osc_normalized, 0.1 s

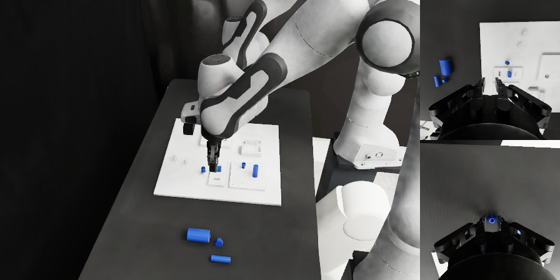R 444 -468 29, 0 0 -100, -100 -3 0, 30. L 452 -4 118, 1 2 -100, 3 -100 -2, 26. Camera 345 798 880, 11 -76 -64, -99 -15 0

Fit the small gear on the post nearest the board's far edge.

[0.000, 0.000, 0.000, 0.000, 0.000, 0.000, 0.29, -0.012, 0.079, -0.007, 0.000, 0.000, 0.000, 0.38]
